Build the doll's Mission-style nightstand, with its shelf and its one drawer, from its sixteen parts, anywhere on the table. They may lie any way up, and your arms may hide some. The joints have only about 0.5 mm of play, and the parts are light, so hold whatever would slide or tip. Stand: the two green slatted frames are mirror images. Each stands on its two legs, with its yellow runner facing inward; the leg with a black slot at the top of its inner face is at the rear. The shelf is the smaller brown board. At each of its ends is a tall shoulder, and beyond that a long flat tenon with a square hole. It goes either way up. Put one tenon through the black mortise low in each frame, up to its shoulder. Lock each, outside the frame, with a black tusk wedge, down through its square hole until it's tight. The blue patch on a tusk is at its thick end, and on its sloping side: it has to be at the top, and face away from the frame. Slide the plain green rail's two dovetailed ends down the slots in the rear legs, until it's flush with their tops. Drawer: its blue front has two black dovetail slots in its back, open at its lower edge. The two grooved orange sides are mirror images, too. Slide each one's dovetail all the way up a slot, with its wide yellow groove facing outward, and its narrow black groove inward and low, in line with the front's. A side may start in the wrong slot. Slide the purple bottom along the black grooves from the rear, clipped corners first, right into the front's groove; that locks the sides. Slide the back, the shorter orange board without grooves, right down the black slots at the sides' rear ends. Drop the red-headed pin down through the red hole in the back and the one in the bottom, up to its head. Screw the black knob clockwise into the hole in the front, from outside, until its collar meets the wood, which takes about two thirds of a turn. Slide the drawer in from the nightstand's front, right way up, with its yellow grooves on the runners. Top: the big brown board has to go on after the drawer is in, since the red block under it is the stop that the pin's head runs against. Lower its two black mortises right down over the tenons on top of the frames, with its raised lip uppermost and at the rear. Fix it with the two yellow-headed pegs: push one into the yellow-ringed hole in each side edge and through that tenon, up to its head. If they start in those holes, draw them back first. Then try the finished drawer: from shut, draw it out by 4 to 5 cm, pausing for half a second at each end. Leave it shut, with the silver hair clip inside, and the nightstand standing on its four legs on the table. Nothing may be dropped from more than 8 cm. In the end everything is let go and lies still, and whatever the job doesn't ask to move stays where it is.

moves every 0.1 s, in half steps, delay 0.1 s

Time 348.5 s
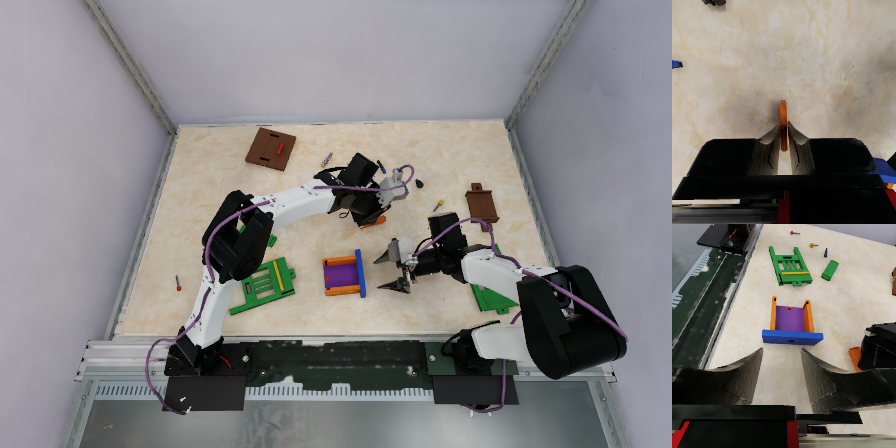C561 R522696322406533495491488599059 L526706366560578517526500404010

L507444504506502494491
L508444506506500494491
L508446506507500493491
L507456504506500494491
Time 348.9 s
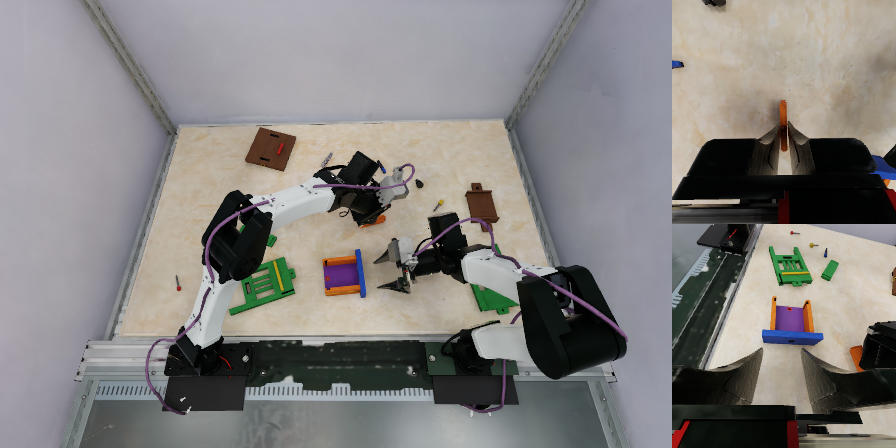C561 R522696322406533495491488599059 L526703366560578517526501403010

L503470502503500495491
L502488501
L498506499
L499514497
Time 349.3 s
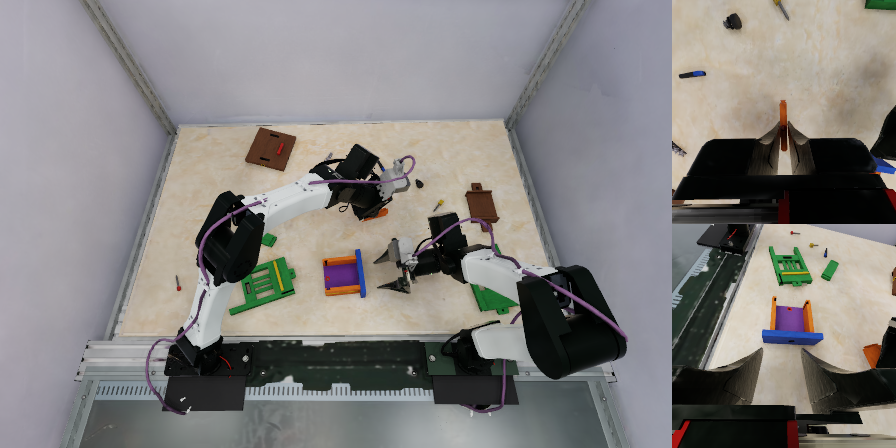C561 R522696322406533495491488599059 L527698367562576519526503403010

L499512497
L499512497
L499512497
L499512497
L499512497
L499512497
L499512497
R526502505494504501500 L498484489497496501491
R548506511489508502500 L495456482497490501491
R565508510485510504500 L481436468498474499491
R563500506483506508500 L467412459499458497491
